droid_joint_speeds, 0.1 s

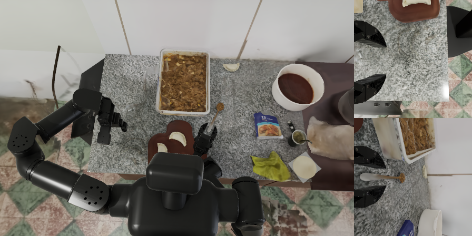R joints 13 -17 36 -106 -22 3 -61, 413 -172 51, 85 -36 -37, -39 -92 0, 38. L joints -91 70 -103 -107 -27 -51 -65, 350 301 146, 0 1 -100, 2 100 1, 61. Camera -40 -5 1356, 36 1 -93, 4 -100 1

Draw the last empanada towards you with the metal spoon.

[-0.08, -0.08, 0.09, 0.02, -0.05, -0.04, -0.05, 0.65, -0.01, 0.01, 0.00, -0.01, 0.01, 0.00, -0.01, 0.41]
